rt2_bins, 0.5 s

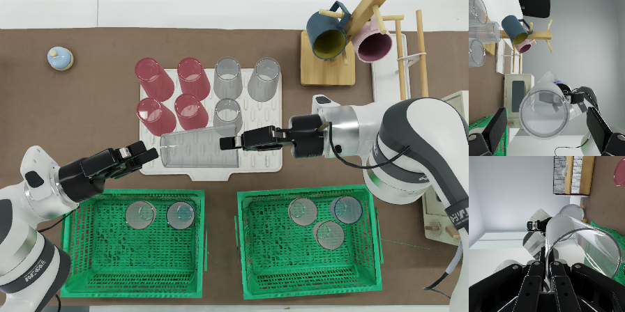R 533 -12 339, -8 99 -7, 1 -7 -100, 5. L 529 130 303, 41 -91 1, -1 0 100, 87. Camera 453 -16 879, 11 -2 -99, -1 -100 2

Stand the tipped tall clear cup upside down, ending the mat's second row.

0 128 128 128 128 128 128 255 131 126 127 128 128 126 1
